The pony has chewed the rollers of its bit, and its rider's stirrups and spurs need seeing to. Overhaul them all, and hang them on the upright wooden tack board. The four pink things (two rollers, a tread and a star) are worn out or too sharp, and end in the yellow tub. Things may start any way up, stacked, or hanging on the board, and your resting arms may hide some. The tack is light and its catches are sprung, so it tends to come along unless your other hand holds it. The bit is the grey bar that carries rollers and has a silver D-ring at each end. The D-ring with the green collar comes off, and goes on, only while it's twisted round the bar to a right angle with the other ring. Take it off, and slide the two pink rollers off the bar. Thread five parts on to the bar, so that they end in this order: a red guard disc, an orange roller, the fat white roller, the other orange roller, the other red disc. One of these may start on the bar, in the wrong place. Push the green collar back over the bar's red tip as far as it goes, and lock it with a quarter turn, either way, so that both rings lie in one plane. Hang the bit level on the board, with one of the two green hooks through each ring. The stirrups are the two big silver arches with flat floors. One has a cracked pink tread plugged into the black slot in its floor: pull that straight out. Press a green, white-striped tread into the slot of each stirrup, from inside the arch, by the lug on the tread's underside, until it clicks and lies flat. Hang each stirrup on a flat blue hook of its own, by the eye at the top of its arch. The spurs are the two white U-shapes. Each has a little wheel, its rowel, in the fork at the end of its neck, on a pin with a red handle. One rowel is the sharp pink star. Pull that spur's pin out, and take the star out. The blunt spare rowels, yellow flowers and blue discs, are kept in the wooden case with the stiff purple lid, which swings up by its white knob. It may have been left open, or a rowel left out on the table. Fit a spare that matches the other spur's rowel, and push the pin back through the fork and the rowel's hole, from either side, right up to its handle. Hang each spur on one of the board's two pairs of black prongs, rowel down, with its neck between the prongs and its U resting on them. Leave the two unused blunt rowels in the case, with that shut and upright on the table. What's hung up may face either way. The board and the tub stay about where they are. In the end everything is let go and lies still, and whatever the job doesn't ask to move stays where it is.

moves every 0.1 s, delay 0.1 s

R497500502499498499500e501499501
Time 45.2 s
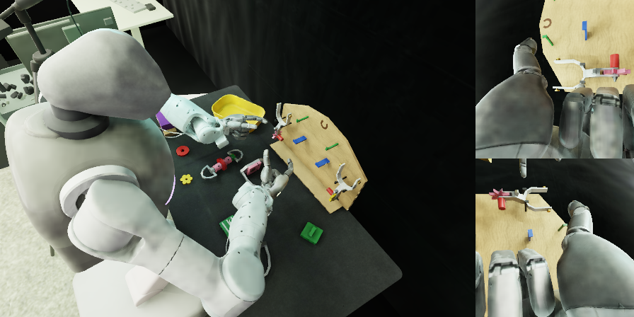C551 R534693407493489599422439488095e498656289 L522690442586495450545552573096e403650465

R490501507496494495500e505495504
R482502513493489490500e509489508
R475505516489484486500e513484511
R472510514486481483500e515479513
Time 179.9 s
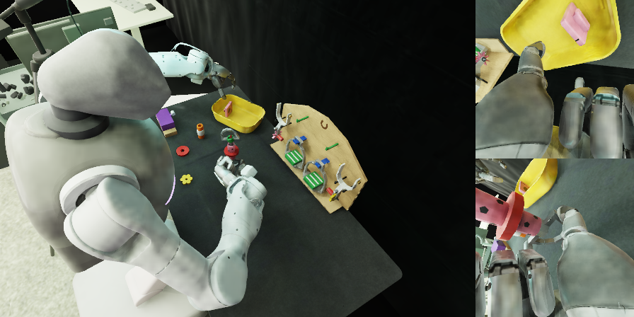C551 R496707417522507597597508478065e488671294 L488698511517598491542501591074e385638473

hold
hold
hold
hold
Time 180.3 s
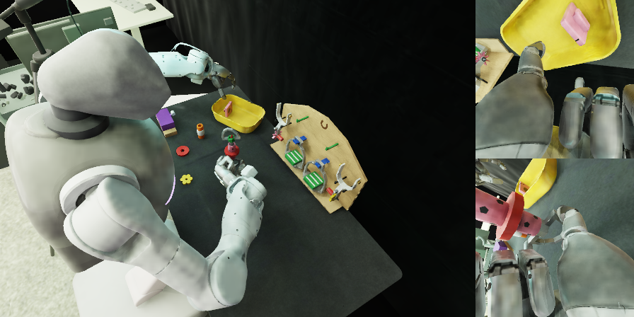C551 R496707417523507597597509477065e487671293 L488698511517598491542501591074e385638473

L502499497500501500500e500500500
L508498488499505499500e502500500
L516496477497511497500e505499500
L521493467495515496500e507499500
L524490457495519495500e509499500
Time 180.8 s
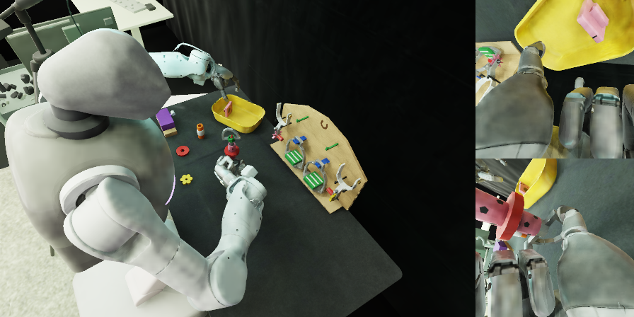C551 R496707417523507597597509477065e487671293 L492696503519597485552503585074e386637473

L525488449494522494500e510498500
L522486443492524494500e512497500
L518484437492526494500e513497500
L514481434492528495500e514497499
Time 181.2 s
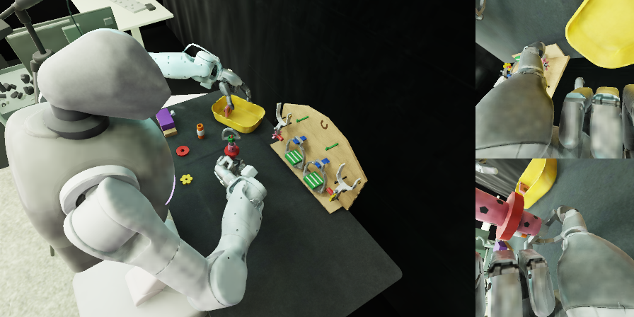C551 R496707417523507597597509477065e487671293 L502691479519593468579505561074e391636473

L507480435491528495500e515496499
L501479437491528495500e513495499
L495479441492527496500e513495499
L490480446492525497500e512495499
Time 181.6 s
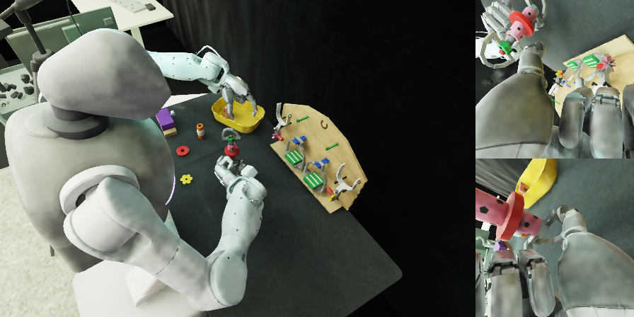C551 R496707417523507597597509477065e487671293 L504682451508586450598504521074e397635473

L487482454493522498500e511495499
L487484462494519499500e510496499
L487487471495516499500e508496499
L490490480496512499500e506497499
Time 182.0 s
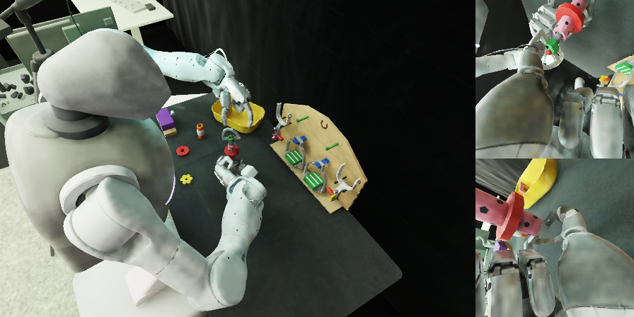C551 R496707417523507597597509477065e487671293 L499674432492580440599501489074e401633472

L494494489498507500500e504498499
L498498496e501499500
hold
hold
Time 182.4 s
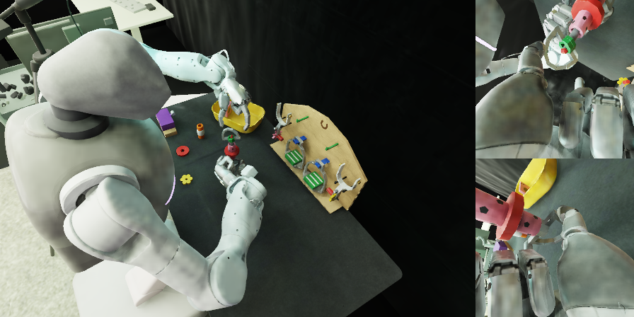C551 R496707417523507597597509477065e487671293 L497672428487578439598501480074e402632472

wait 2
L497502500500499495511
L495503499500499491511
L495504500500499490505
L495504499500499490500
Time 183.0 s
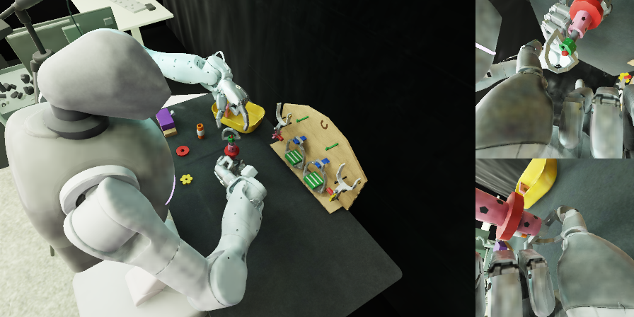C551 R496707417523507597597509477065e487671293 L495673427495579439598492481082e399633473

L496505498500499492500
L497505498499499493500
L498503499499499496500
L499503498
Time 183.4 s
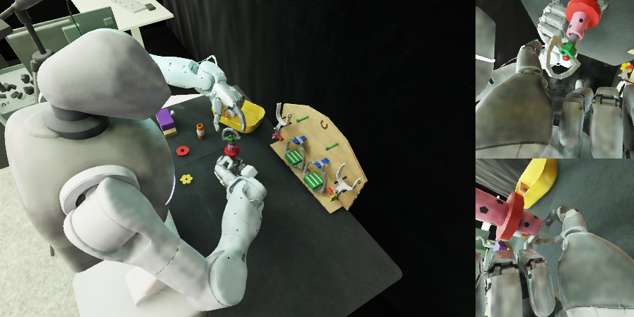C551 R496707417523507597597509477065e487671293 L494675427505579438596480482082e394635473

L501504497
L501504497
L500504498
L500503498
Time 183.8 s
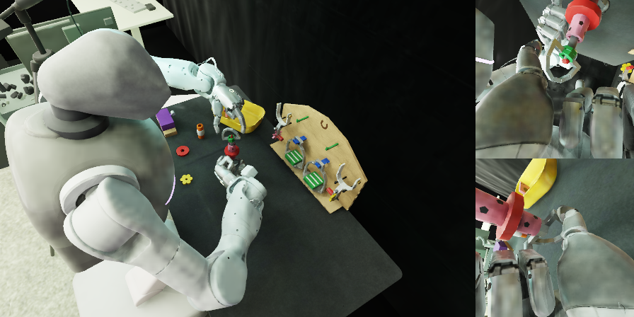C551 R496707417523507597597509477065e487671293 L494676426505579438596480482082e394635473

L501503498
L501503498
L500503498
L500503497
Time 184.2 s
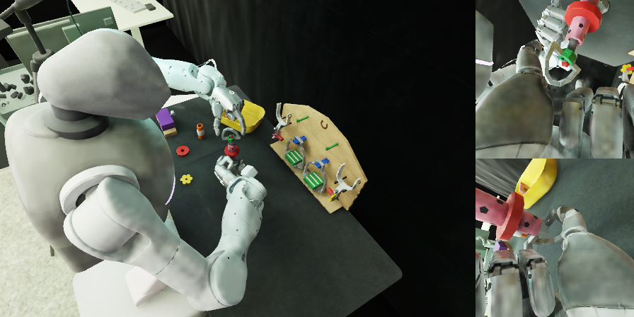C551 R496707417523507597597509477065e487671293 L494678425505579438596480482082e394636473

L501503497
L501503498
hold
L500502499
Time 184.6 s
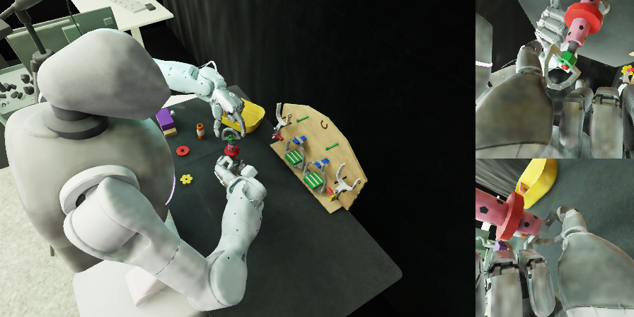C551 R496707417523507597597509477065e487671293 L494679424505579438596480482082e394636473

L500502498
L501503497
L501503498
L500501499500500499460
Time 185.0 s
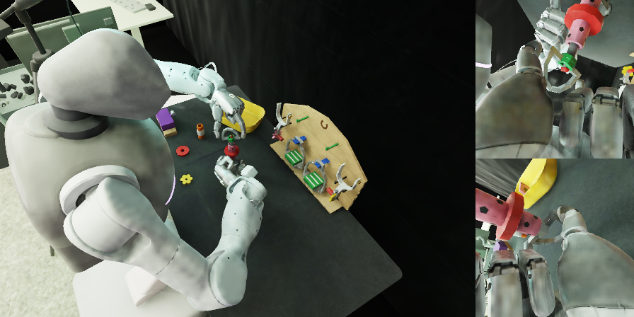C551 R496707417523507597597509477065e487671293 L494680423505579438596480482082e395637473

L500500500501500499460
L500500500500500500460
L500500500500500500460
L500500500500500500460
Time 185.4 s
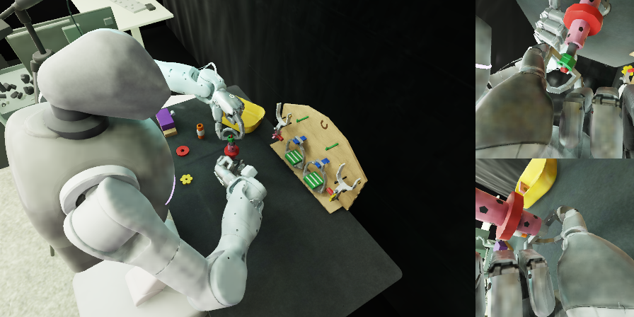C551 R496707417522507597597509477065e487671293 L494680423506579439596479482064e394637473

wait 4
R499500500500506500490 L500500500502494506490
R499500500500513500490 L500499499504488511490
R498500500500514501490 L500499499503487512490
R498500499500514500490 L500499500502487512490
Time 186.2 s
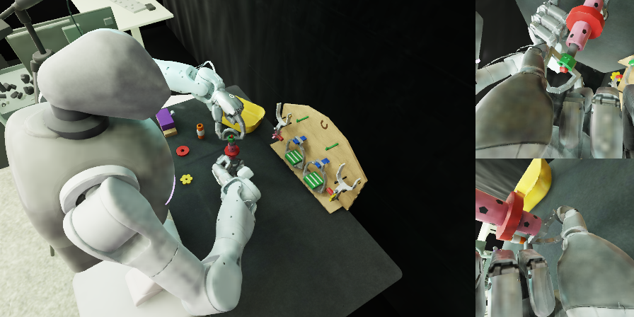C551 R496707418535507593593509465065e484673291 L494680422504581442599490493064e393635473

R498500499500515500490 L499499500502488511490
R498500500500514501490 L500499500502487510490
R498501500500514500490 L499500500501486505490
R498501500500515500490 L498500500500487501490
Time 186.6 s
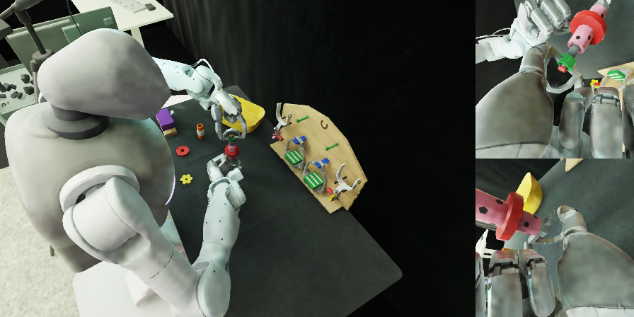C551 R495707417555507583583509445065e477677288 L494679422503583445599506513064e391634474

R499501500500515500490 L498500500500486501490
R499500500500514500490 L499500500500485500490
R499500500500514500490 L499500500500486500490
R499500500500515500490 L498500500500486500490
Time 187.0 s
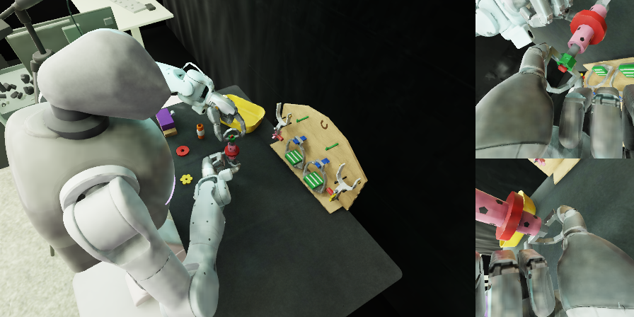C551 R495707417572507569568509428065e470681289 L493679422514583447594506534064e386634474

R499500500499515500490 L498500500500486500490
R499501501499515500490 L499501500500486501490
R500501500500508500490 L499501500500492500490
hold
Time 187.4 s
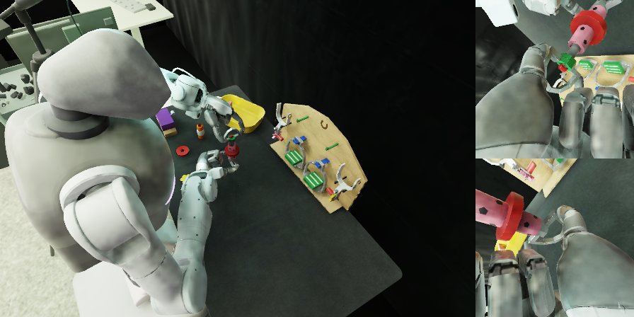C551 R494707418585507552552509415065e464685293 L493679421524583450585506552064e384635474

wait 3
L500498501
L500497501501500499490
L500497500
L500496500501501499490
